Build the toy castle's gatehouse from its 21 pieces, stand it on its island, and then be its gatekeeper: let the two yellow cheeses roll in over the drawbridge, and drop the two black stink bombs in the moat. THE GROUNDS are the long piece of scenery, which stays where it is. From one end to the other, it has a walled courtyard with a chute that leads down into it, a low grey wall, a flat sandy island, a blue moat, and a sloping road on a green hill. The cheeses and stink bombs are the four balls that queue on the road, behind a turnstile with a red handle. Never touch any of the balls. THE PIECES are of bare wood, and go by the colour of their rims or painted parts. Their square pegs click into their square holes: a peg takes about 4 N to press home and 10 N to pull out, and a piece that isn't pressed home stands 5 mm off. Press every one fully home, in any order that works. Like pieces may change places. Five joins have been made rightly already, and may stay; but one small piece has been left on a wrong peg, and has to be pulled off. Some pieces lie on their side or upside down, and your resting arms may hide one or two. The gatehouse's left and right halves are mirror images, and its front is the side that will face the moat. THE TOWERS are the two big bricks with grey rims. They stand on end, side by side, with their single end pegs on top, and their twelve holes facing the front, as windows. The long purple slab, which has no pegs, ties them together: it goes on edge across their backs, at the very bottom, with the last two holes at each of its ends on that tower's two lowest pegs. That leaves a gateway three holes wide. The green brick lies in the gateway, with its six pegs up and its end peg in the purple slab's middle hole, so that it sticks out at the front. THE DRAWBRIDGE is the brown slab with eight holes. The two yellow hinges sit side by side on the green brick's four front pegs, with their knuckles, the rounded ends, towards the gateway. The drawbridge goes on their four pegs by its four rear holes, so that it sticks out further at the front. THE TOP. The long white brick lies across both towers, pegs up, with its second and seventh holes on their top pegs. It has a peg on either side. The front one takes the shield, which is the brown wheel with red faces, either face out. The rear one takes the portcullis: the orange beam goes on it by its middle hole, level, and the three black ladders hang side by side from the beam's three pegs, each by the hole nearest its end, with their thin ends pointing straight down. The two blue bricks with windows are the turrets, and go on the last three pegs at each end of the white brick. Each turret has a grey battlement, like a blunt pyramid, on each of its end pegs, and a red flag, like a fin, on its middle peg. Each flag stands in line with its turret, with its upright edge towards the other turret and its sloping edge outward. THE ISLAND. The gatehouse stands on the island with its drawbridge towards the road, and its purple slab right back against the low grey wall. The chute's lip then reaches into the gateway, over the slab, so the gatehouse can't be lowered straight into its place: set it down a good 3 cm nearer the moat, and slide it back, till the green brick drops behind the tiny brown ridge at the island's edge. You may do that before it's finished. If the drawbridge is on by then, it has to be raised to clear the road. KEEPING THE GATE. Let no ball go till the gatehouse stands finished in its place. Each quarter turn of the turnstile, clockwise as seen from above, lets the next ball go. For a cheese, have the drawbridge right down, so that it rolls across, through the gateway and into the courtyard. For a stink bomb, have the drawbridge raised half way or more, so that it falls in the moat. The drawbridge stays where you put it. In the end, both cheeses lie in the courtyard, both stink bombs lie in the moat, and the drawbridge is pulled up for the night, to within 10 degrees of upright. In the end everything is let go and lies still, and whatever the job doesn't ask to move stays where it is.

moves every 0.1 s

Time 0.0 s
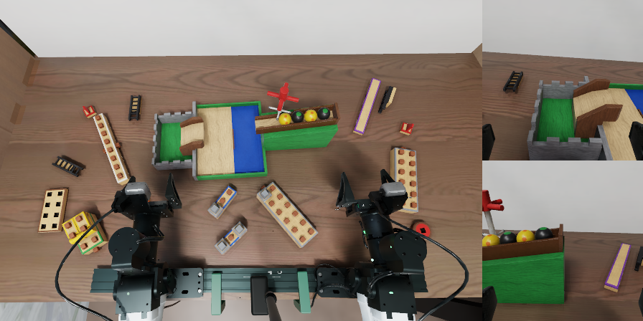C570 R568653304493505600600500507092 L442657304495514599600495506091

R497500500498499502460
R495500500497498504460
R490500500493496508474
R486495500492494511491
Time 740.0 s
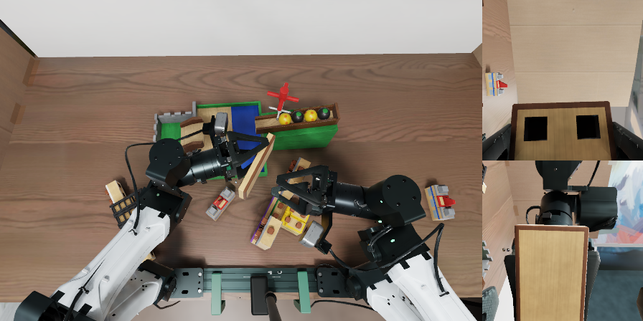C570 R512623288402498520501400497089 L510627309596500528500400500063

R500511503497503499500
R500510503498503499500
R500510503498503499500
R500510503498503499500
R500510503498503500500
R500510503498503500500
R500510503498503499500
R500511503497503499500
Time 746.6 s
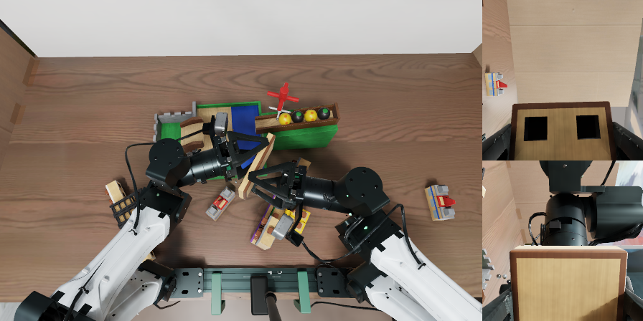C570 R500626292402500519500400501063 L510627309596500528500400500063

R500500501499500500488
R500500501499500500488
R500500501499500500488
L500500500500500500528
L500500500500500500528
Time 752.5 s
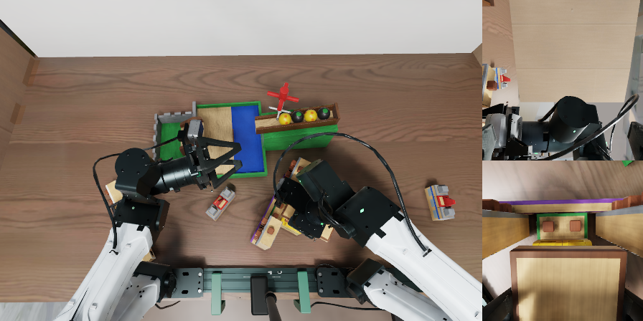C570 R531671285475596515550499587063 L497626304596500528500400500089

R505522492497498497490
R505523492497498497490
R505523492496498496490
R506521491496498496490
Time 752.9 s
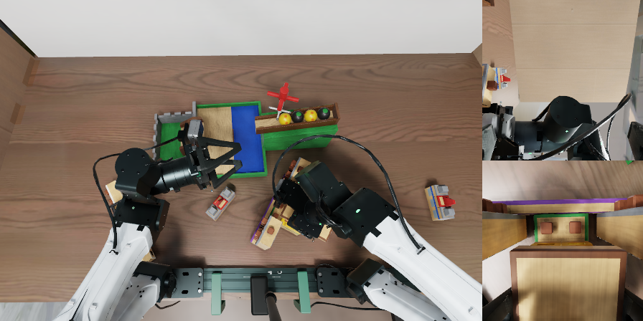C570 R531674285475596515550499587063 L497626304596500528500400500089

R506518491496498497490
R505515491497498497490
R505514492497498497490
R505514492497498497490
R505514492497498497490
R505514492497498497490
R505514492497498497490
R505514492497498497490
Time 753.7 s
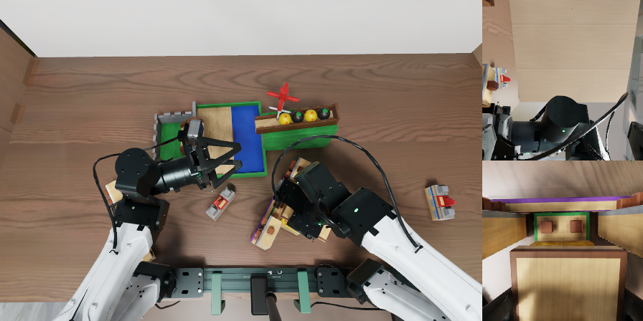C570 R531675284476596515550499587063 L497626304596500528500400500089

R505514492497498497490
R504510493498498498490
R502505496
R501502498
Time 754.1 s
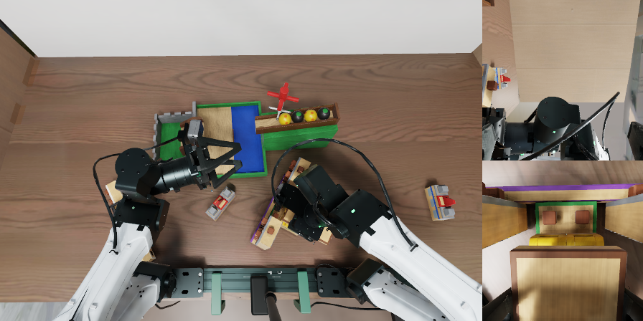C570 R533678283478597512549500587063 L497626304596500528500400500089

hold
hold
hold
hold
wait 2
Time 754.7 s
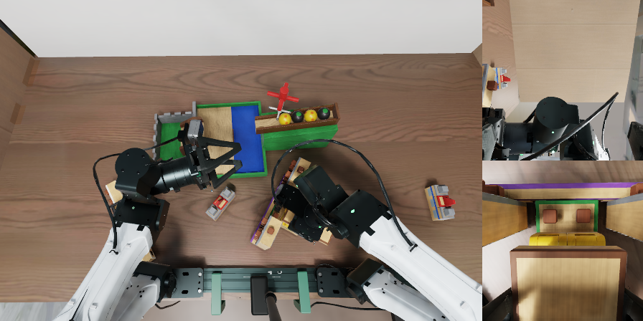C570 R533678283478597512548500588063 L497626304596500528500400500089

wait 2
R499502500
R499505501501499501490
R500508500501499502490
R501508500501499502490
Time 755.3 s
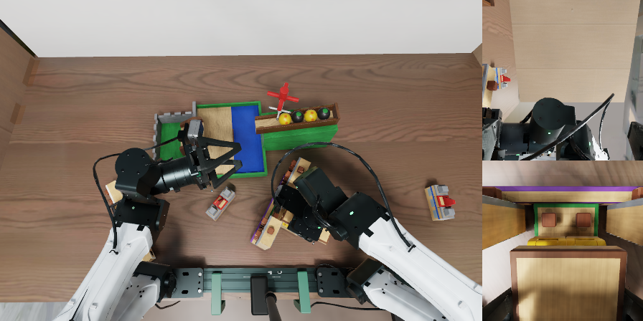C570 R532680283477596514547499588063 L497626304596500528500400500089

R502505500
hold
hold
hold
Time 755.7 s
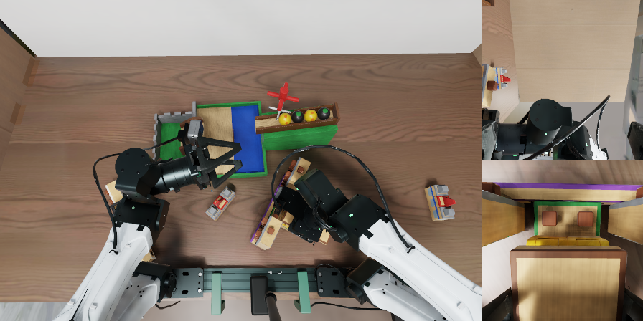C570 R533681283476596514546498589063 L497626304596500528500400500089

hold
R500500500500502502490
R499501500500503502490
R499501499499502502490
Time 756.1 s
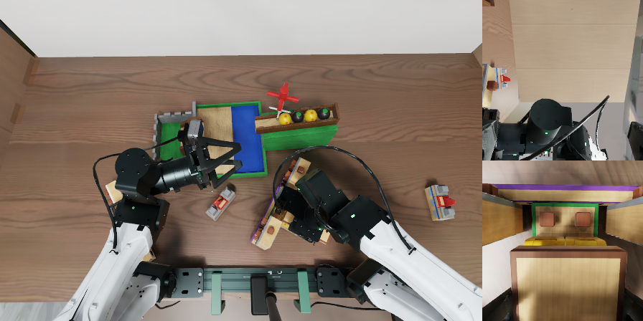C570 R533681283475596515546498589063 L497626304596500528500400500089

hold
hold
hold
hold
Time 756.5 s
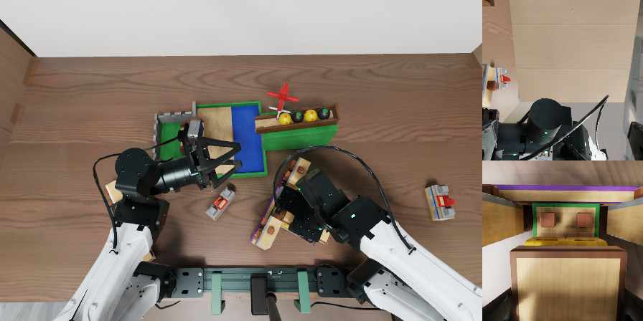C570 R533681283475596515547499589063 L497626304596500528500400500089

R500502499
R500503499498502499490
R501505499497502499490
R501505499497501498490
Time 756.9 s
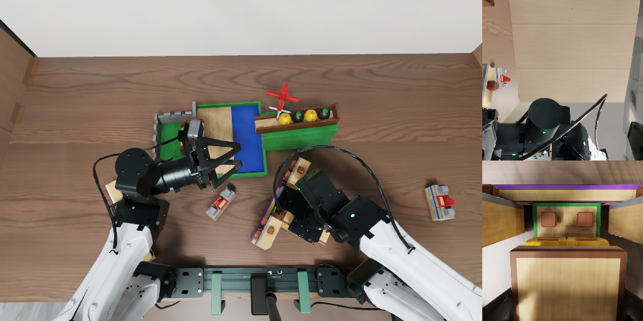C570 R533682283475596514547500588063 L497626304596500528500400500089

R501505499498501498490
R500503499
R500504499
R500506500
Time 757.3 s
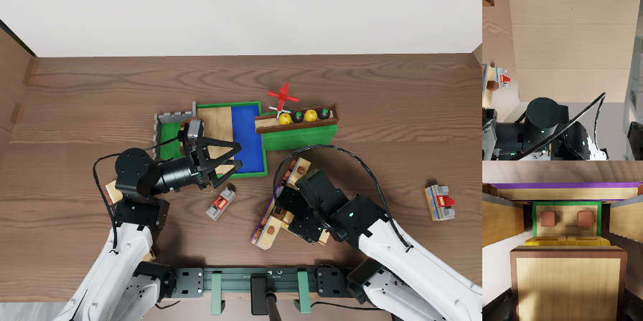C570 R533682283475596514548500588063 L497626304596500528500400500089

R501507499498500498490
R502507499497500498490
R501507498497500498490
R501506499
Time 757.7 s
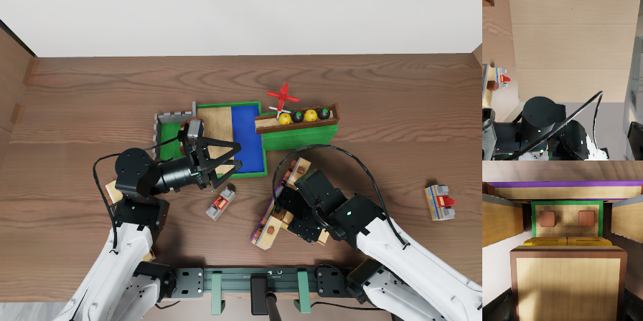C570 R533683283476596513548501588063 L497626304596500528500400500089

R501504499
R501504499
R501504499
R501504499
R501503499
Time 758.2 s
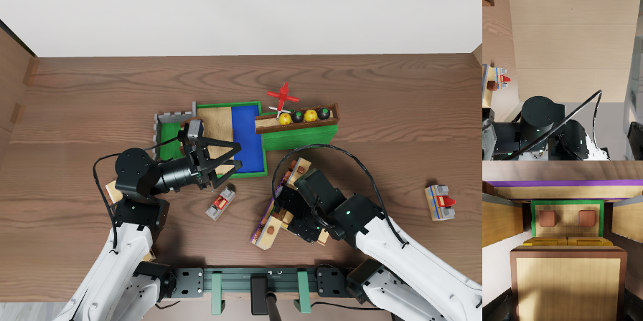C570 R533684283476596512548501588063 L497626304596500528500400500089

R501502499
R501502499
R501507498
R502513498
R505518494497500497490
R509523491496500494490
R511524490495500493490
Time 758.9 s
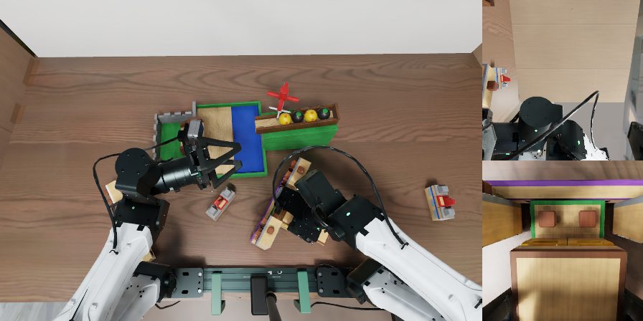C570 R533685283475596513548501588063 L497626304596500528500400500089

R513527488493501492490
R513525488493501492490
R512524488493500492490
R512524488493500492490
R512525488493500492490
R508516491495500494490
R505508495497500497490
R502503497498500498490
R499498499500500500490
R499498500
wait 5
R500499499
R500498500500500500490
R500498500500500500527
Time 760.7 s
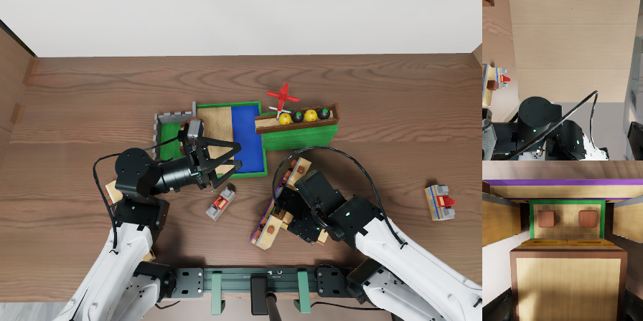C570 R533685283475596513548501588068 L497626304596500528500400500089

R500498500500500500527
R500498500500500500517
R500498500
R500498500
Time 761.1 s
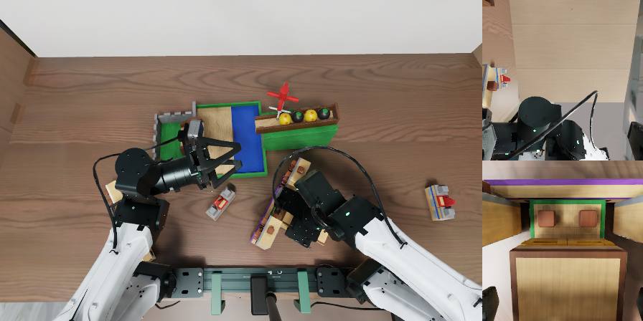C570 R533685283475596513548501588089 L497626304596500528500400500089

R500498500
R499498501
R499498501
R499498501
R499498501
R499497501
R499497501
R499497501
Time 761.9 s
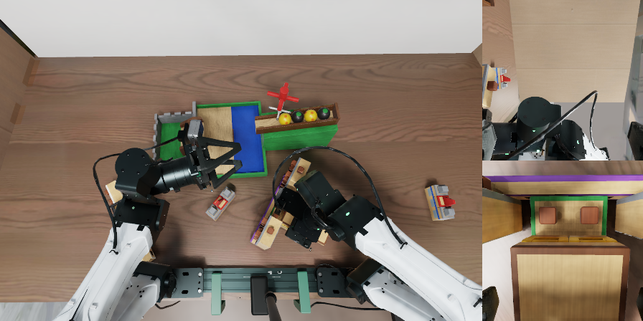C570 R533685282476596512548501588089 L497626304596500528500400500089

R498497502
R498497502
R498497502
R498497502
R498497502
R498497502
R498497502
R498497502
R498497502
R499497502
R499498502
R499498501
R499498501
R499498501
R499498501
R499498501
R499498501
R499498501
R500499501
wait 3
R502492499 L496500505498499501468
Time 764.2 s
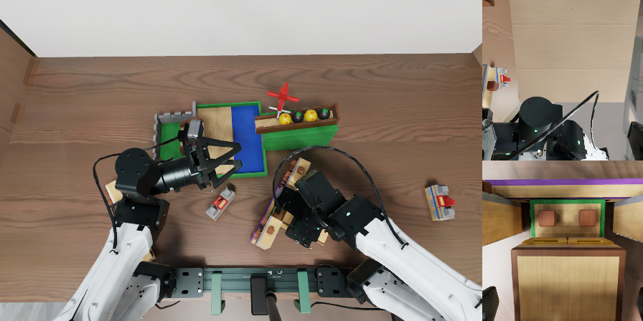C570 R533685282475596512548501588089 L497627305596500529500400501081

R504484498 L491501511496498501468
R506471498 L483502521494494502485
R508464499 L477499528495491503500
R505473501 L483493522499493502500
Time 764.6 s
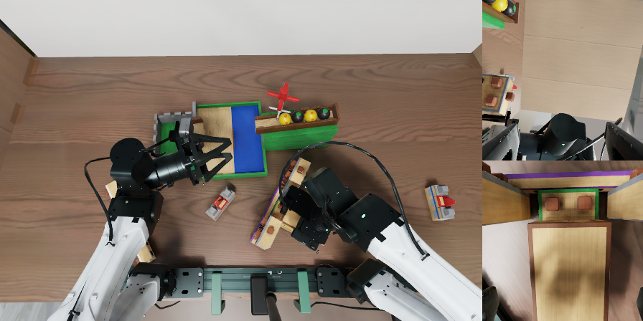C570 R535675281476596513550501587089 L491631311593506536501401512058

R509478504503499500500 L481493522500493502500
R517480505503500498500 L477496525498491503500
R521478507505500497500 L473498529496489503500
R525476510509499496500 L471498528497488504500
